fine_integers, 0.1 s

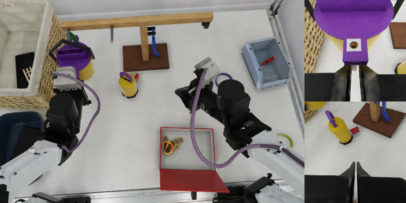R 323 -102 163, 73 60 -34, 56 -80 -22, 0. L 388 221 132, 97 2 -25, 2 -100 0, 8. Camera 68 -4 811, 33 -1 -94, -7 -100 -1
32323,-10193,16258,-21617,-5013,-14015,0,38775,22121,13224,-24735,-325,-19151,836

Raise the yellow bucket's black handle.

32311,-10185,16247,-21622,-5015,-14008,0,40777,22296,13195,-24791,-107,-19290,0
